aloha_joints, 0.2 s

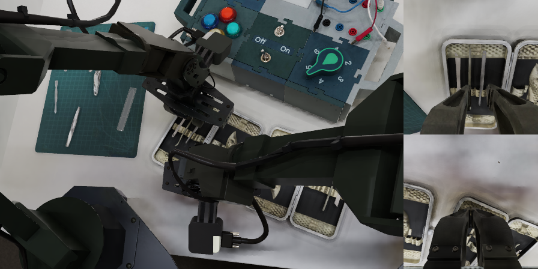R joints 75 32 19 -7 35 -97, 112 106 15, 5 6 -100, 3 100 6, 0. L joints -33 16 44 5 34 -9, 230 152 39, -6 8 -99, -47 -88 -5, 15. Camera -4 -1 712, 28 19 -94, 5 -98 -18
[-0.571, 0.272, 0.772, 0.080, 0.599, -0.163, 0.22, 1.313, 0.560, 0.328, -0.124, 0.612, -1.691, 0.00]

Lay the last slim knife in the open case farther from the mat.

[-0.467, 0.220, 0.772, 0.077, 0.634, -0.107, 0.30, 1.313, 0.574, 0.332, -0.128, 0.610, -1.686, 0.00]
